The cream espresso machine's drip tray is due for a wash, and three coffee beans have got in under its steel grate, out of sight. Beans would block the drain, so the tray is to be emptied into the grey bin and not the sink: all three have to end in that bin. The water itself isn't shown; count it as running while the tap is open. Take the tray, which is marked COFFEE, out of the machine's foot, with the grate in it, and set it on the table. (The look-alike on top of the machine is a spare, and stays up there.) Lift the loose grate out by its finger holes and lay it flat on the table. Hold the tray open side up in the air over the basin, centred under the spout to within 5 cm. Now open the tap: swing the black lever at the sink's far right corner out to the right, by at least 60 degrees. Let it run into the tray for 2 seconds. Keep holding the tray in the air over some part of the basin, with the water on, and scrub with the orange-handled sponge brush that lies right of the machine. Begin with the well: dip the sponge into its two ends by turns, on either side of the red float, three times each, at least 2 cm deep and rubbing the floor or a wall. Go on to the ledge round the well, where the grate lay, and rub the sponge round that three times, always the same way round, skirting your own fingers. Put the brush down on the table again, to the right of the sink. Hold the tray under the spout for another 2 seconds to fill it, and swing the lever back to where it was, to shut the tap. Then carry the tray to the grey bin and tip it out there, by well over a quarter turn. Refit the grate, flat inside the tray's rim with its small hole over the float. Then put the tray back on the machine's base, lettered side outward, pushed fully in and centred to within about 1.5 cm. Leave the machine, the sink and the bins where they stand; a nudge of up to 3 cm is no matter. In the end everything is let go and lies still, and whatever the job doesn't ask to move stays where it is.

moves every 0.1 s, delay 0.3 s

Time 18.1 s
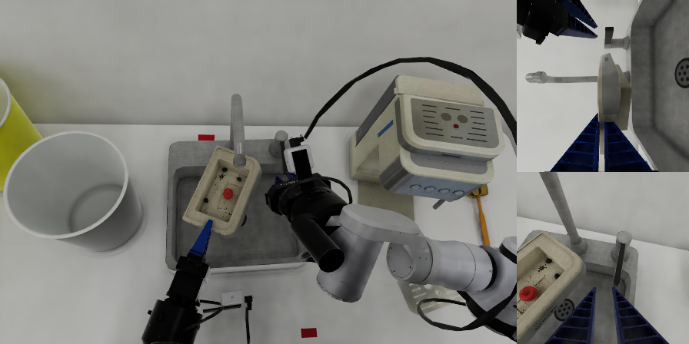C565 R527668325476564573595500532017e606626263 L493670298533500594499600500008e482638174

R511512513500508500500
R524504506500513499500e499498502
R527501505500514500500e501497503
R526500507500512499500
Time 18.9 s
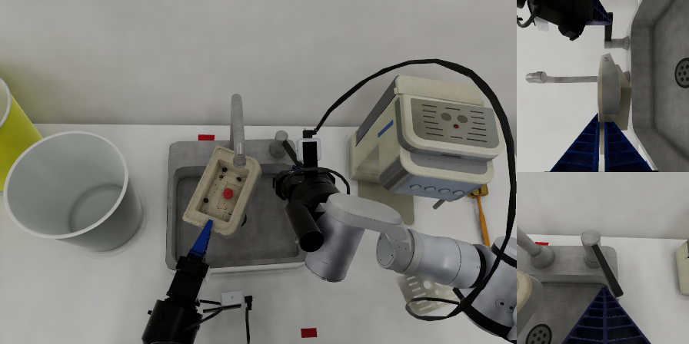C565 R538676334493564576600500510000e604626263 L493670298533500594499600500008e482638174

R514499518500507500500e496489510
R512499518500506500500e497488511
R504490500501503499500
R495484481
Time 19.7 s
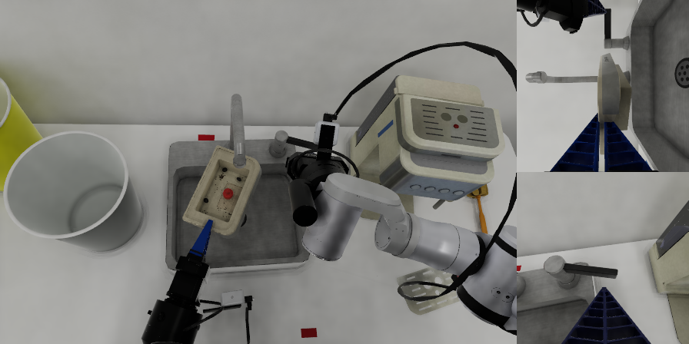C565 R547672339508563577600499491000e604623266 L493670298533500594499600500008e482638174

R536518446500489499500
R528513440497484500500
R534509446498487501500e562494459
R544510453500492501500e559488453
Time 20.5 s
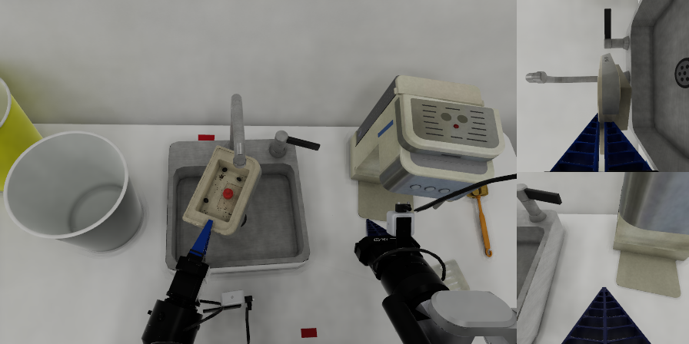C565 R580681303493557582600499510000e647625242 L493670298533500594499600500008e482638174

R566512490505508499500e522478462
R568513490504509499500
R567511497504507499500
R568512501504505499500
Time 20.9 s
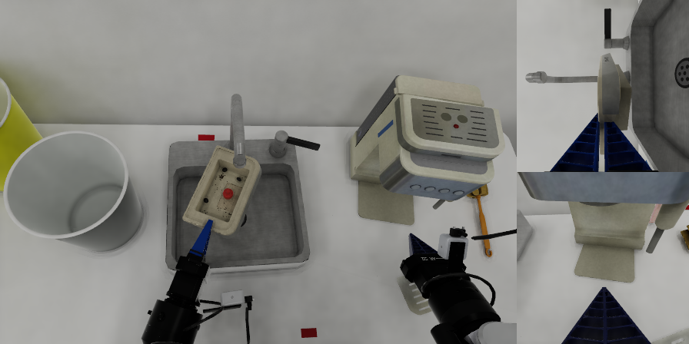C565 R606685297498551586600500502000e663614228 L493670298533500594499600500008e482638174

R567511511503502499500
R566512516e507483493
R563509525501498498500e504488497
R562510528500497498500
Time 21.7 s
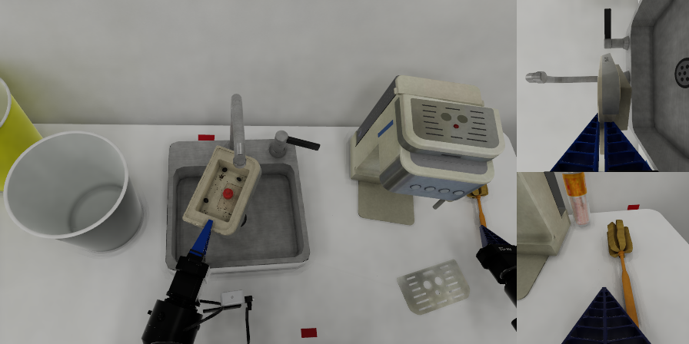C565 R657695308502546589600501497000e671599221 L493670298533500594499600500008e482638174

R498500502
R498500502
R498499501
R499499501
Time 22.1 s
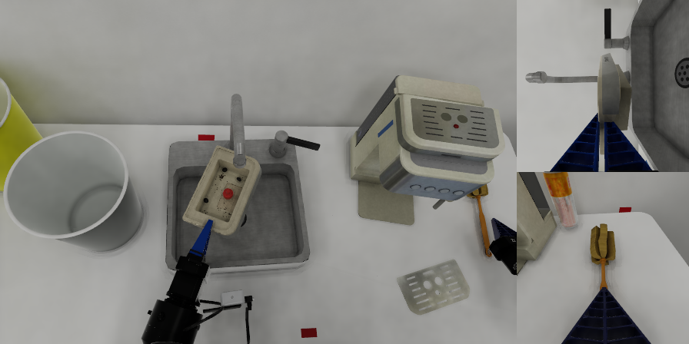C565 R665696312502546589600499498000e671599222 L493670298533500594499600500008e482638174

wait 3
R501509506501500500536
R501518512501500500536
R503521512500500500525
R504519510499500499507
R503517506
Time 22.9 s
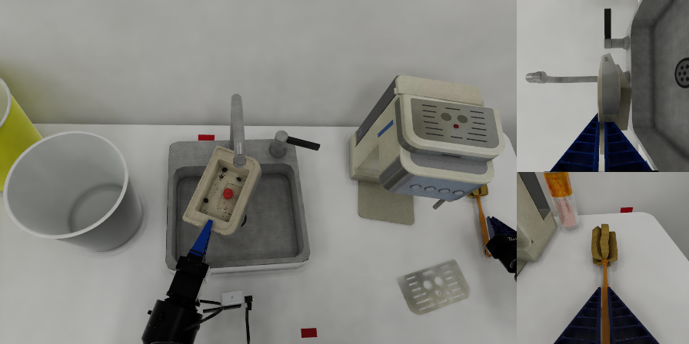C565 R664698314501545589600500498020e670602223 L493670298533500594499600500008e482638174

R501515504
R501509501
R501503500
hold
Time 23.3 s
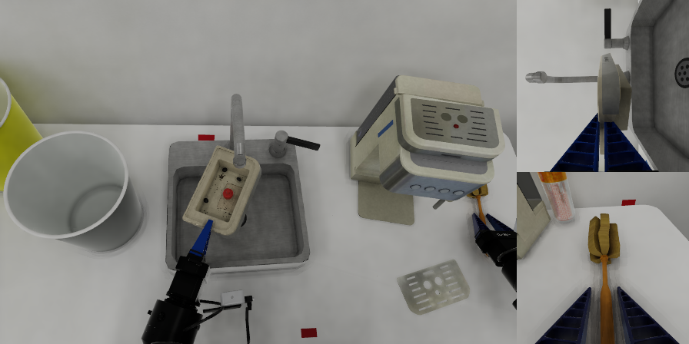C565 R664705318502545589600500498036e666610225 L493670298533500594499600500008e482638174

hold
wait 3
R500500499500500500464
R500500500500500500464
R500500500500500500479
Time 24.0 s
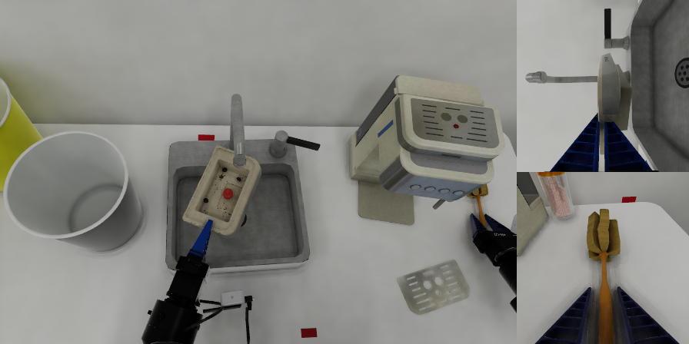C565 R665707318502546589600499498036e665611226 L493670298533500594499600500008e482638174

R500500500500500500488
R500500500500500500488
R500500500500500500489
hold
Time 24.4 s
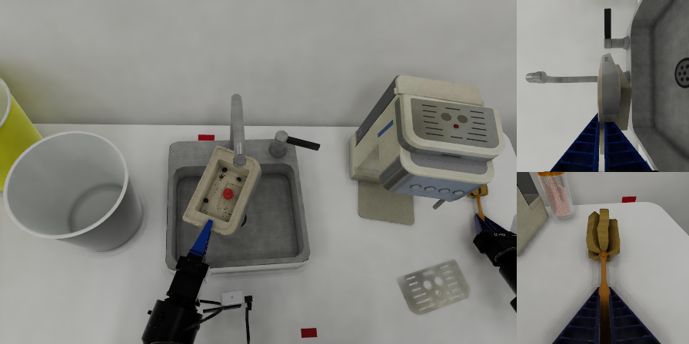C565 R665707318502546589600499498012e666610225 L493670298533500594499600500008e482638174

hold
R500489493
R499478486
R486468476498506506490
R470463469496511511490
R450471471493515516490
R441482474490520520490
R435484476491521522490
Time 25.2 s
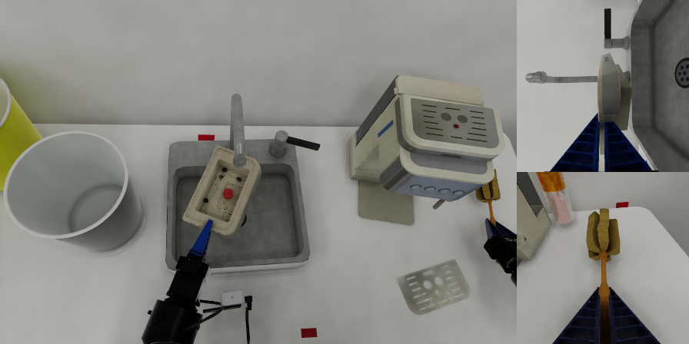C565 R663697311506548588600503492012e670601222 L493670298533500594499600500008e482638174

R438483478491521520490e496513500
R438485477491521520490e493525500 L509500495500503500492
R438484477491522521490 L518501489500505500492
R438485481490522521490 L526500485500507499492
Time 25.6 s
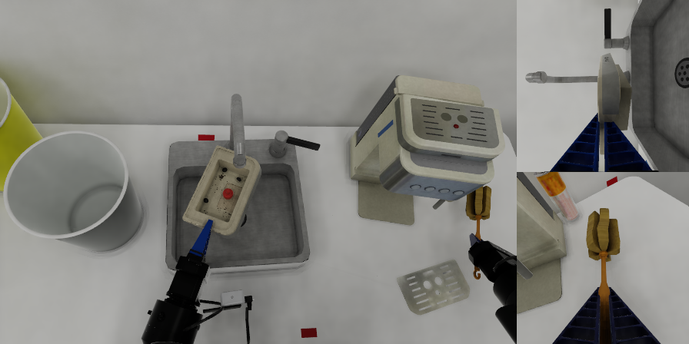C565 R642689298517563576589524460013e672596222 L493670298533500594499600500008e482637174

R438484487491521520490 L529500483500507499492
R437481496491519520490e465550521 L530500483500507500492
R436479503490518520490e457547528 L529500483500508500492e496495494
R441468506491516519490 L529499483500508499492e495495495
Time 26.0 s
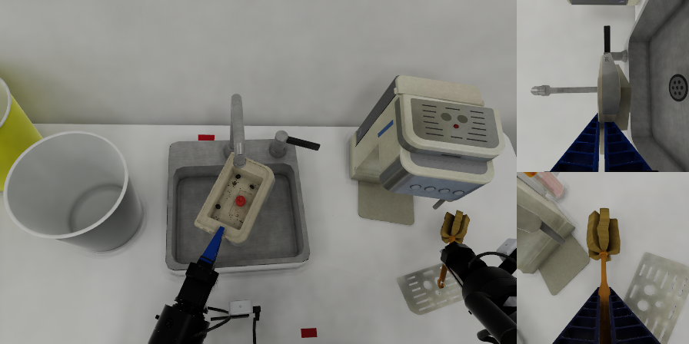C565 R618684287519580557560536429013e665610226 L500670294540500592499600500008e482636172

R445461505491513518490 L529500482500507499492
R446461512491512519490 L527499483500507500492
R448463521492511517490e478479554 L524499486500506500492
R450463523493513518490e476484542 L514499492500504499492
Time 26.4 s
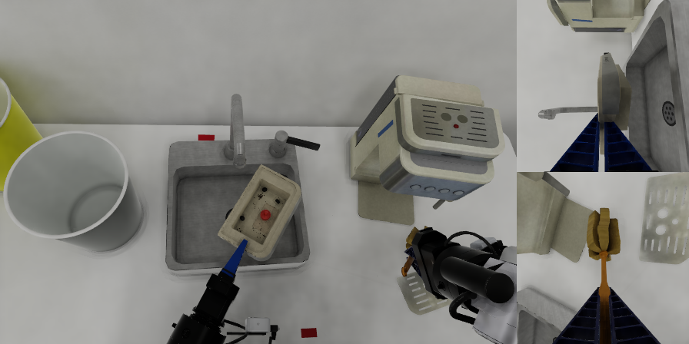C565 R592674284508592537529534410013e649625239 L512670288549500587499600500008e482634169

R450462523493514519490 L506500497
R452461523494516520490
R454460524495517521490e481489522
R455459524495517521490e486485520
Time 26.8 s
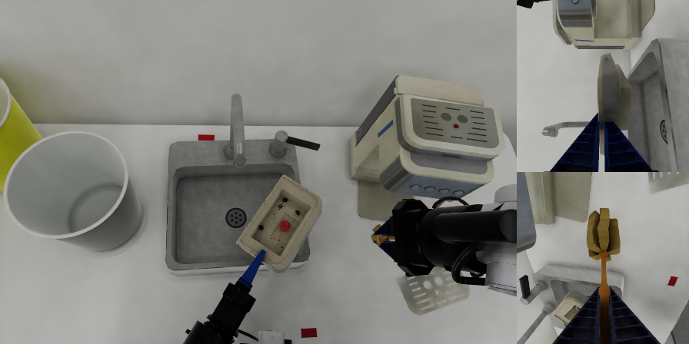C565 R570659290487596524503525403012e639619258 L519670284554500584499600500008e482633168

R457458526496517520490
R453464524496516520490
R452469523496515519490e481493513
R461490515498508511490e488492510
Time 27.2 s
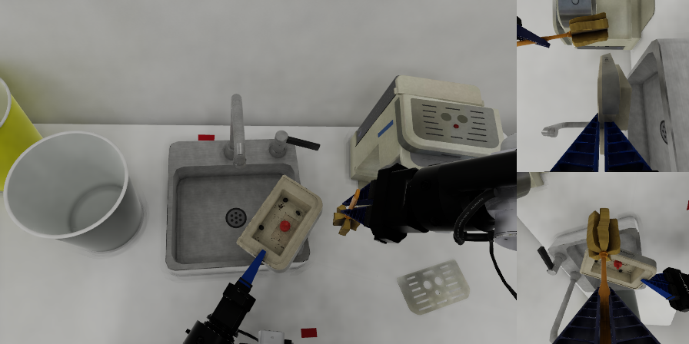C565 R550642299464591522473512405012e629616266 L519670284555500584500600500008e482634168

R472509507
R485511501
R496503500
hold
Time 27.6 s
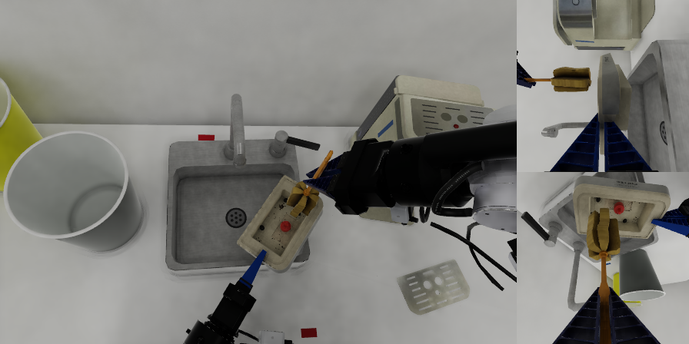C565 R532634306450583525456500410012e622614270 L520670284555500584500600500008e482634168

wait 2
R501506500503501499490
R502514500505501498490
R499524498504499497490
R497530501504499497490
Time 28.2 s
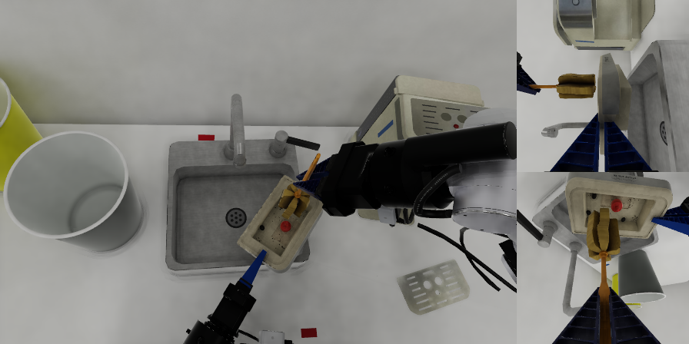C565 R529636307450583526456501410013e620615270 L520670284555500584500600500008e482634168

R500522503
R504512505
R509504502
R513502495
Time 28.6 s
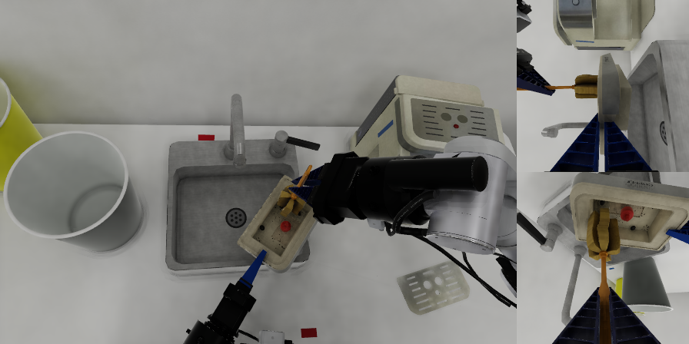C565 R529645308453582531456509411013e621619267 L520670284555500584500600500008e482634168

R505489493499501500490
R496478495498501501490
R486474491497499503490
R483480484495499504490
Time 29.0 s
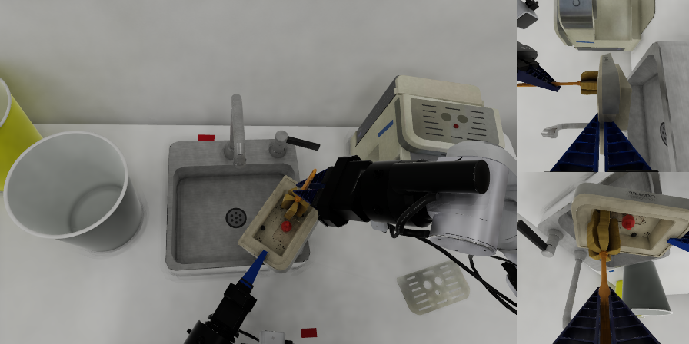C565 R532646307453583531456508411012e623620266 L520670283555500583500600500008e482634168

R479492475494500505490
R476502467493500505490e492503500
R483518479494499504490e501507494
R492527495497499503490
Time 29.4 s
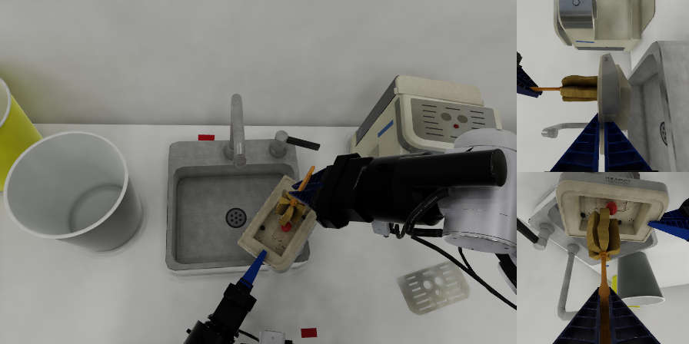C565 R527638302450583526455501411012e619618269 L520670283555500583500600500008e482634168

R497523498
R496511493
R501503491
R508501489
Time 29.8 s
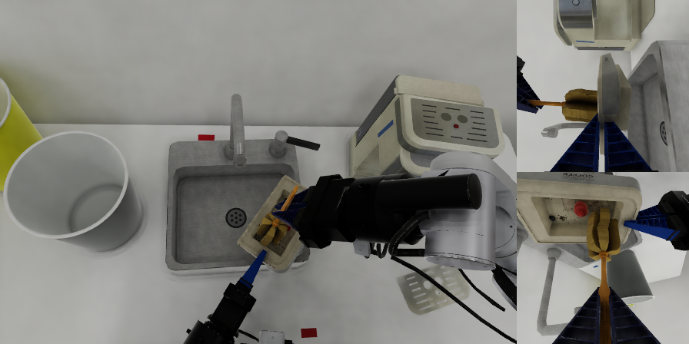C565 R521645295445581520455492411013e619621266 L520670284555500584500600500008e482634168

R507489496500499499490
R502478504
R504475515504500498490
R510481521506500496490
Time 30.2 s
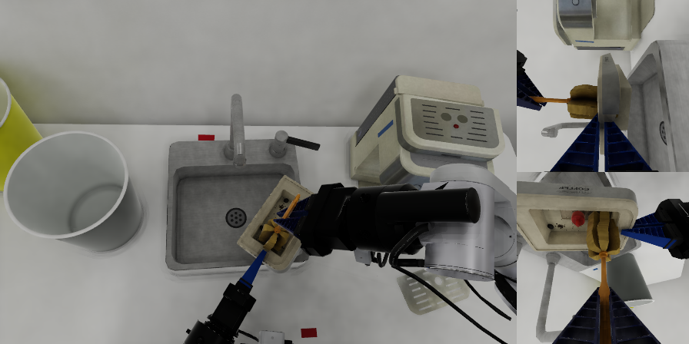C565 R522647293446581520455492411013e620623265 L520670283555500584500600500008e482634168

R517493528506500495490
R523503533507500495490
R514518522506501496490
R502529509504501497490
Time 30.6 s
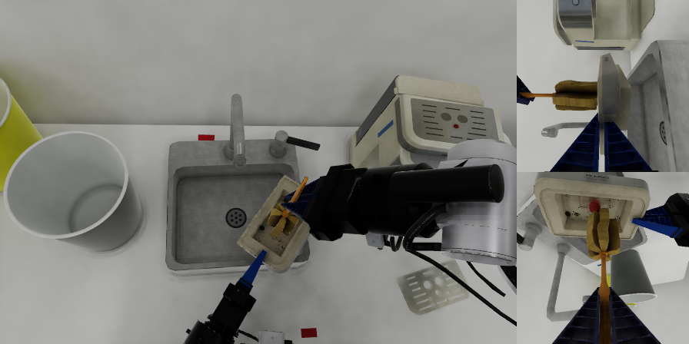C565 R525638300449582524456499410013e619617269 L520670283555500584500600500008e482634168

R500523502
R505511506
R509504501
R513502495
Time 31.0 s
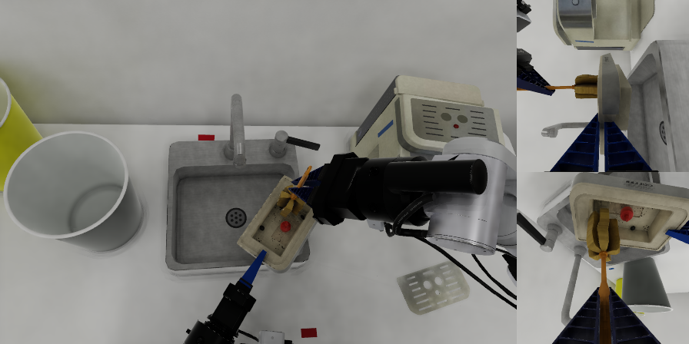C565 R529645308453582531456509411013e623617268 L520670283555500584500600500008e482634168

R505490494499501500490
R496478495498501501490
R486475491497499503490
R483479484496499504490
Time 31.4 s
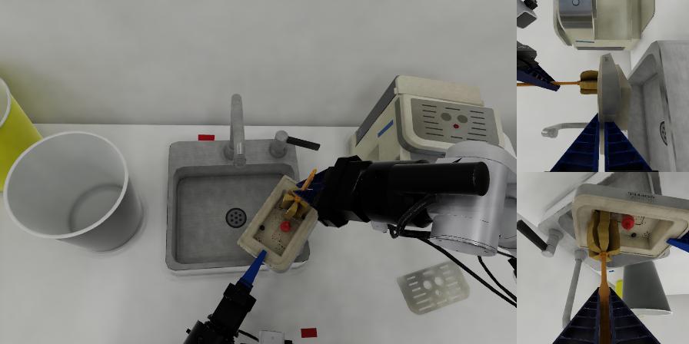C565 R532646307453583531456508411012e624617267 L520670283555500583500600500008e482634168

R479492475494500505490
R475502467493500506490
R483518479494499504490
R492528494496499503490e503514488
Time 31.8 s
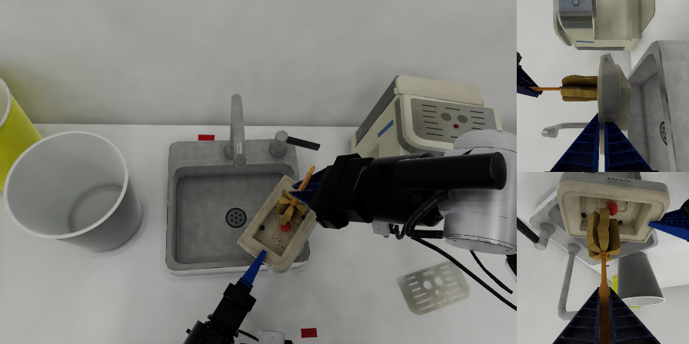C565 R527638302450583526455501411012e621616270 L520670284555500583500600500008e482634168

R497522498497501501490
R497512493
R501503491
R508501489
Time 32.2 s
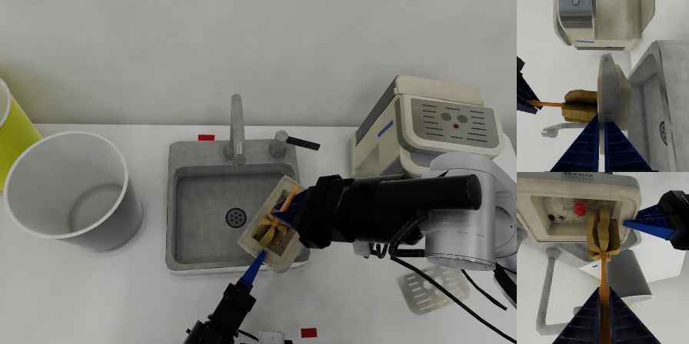C565 R521645295445581520456492411013e619621266 L520670284555500584500600500008e482634168

R507489497
R503478504501499499490
R504476515504499498490
R509481521505500496490
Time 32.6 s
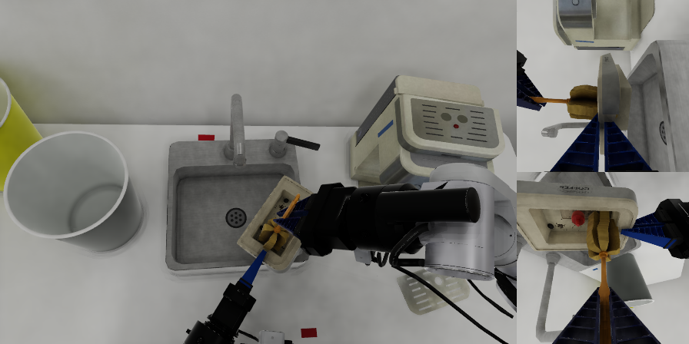C565 R522646293446582520455492411013e620621266 L520670283555500584500600500008e482634168

R518493528506501495490
R523503532507500495490
R514518522506501496490
R502529509504501497490
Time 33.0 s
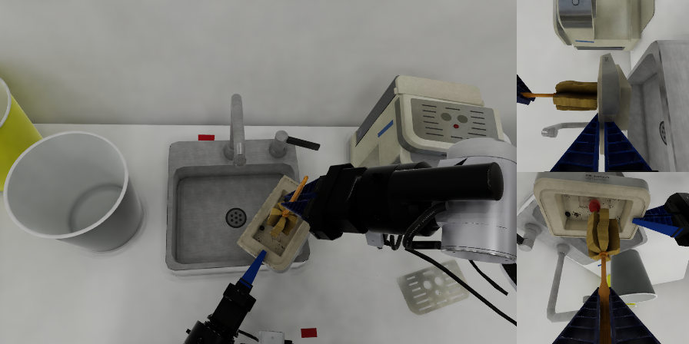C565 R525638300449582524456499410013e620616270 L520670283555500584500600500008e482634168

R500523502
R504511505
R509503501
R513502495
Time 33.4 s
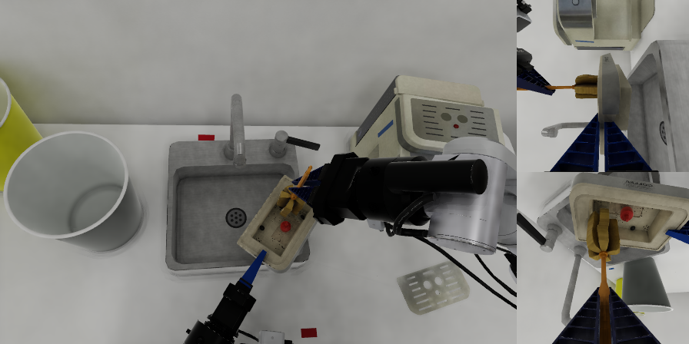C565 R529644307453582531456509411013e623616269 L520670283555500584500600500008e482634168

R505490494
R496479495498501500490
R486475491497500503490
R483479485495499504490
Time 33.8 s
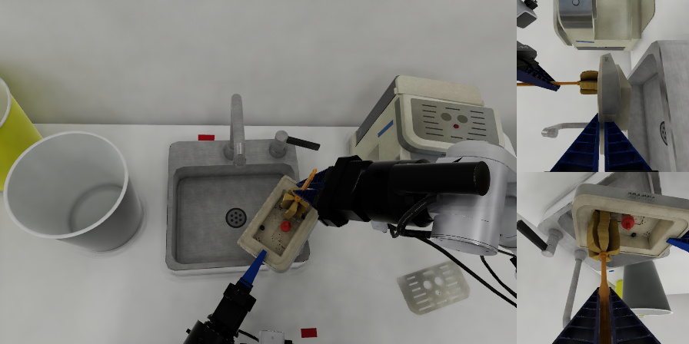C565 R532646307453583531456508411013e625617267 L520670284555500583500600500008e482634168

R479492474494499505490
R476501468494500506490
R483518478494499504490
R492528495495499503490
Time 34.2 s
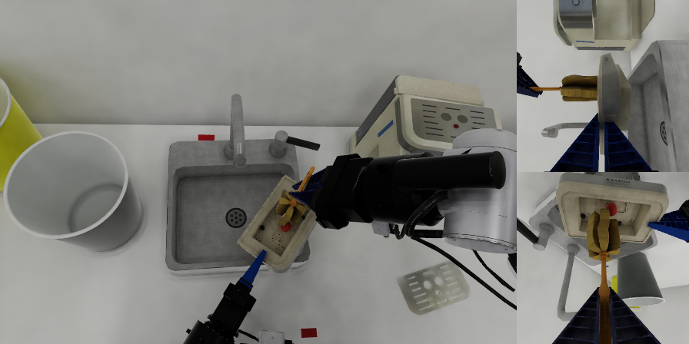C565 R528639303451583526456502410013e621614270 L520670284555500583500600500008e482634168

R496523498497501501490
R495511493
R500502489
R508501489
